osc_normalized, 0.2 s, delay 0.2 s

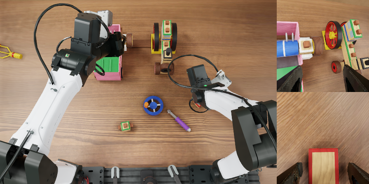R 306 -258 18, 32 -41 -85, -79 -61 0, 56. L 418 91 251, 65 -39 -66, -17 -91 37, 50. Camera 20 23 905, 32 0 -95, -2 -100 -1

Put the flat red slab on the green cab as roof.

[-0.003, -0.002, 0.003, -0.001, -0.006, 0.002, -0.21, 0.000, 0.000, 0.000, 0.000, 0.000, 0.000, -0.09]
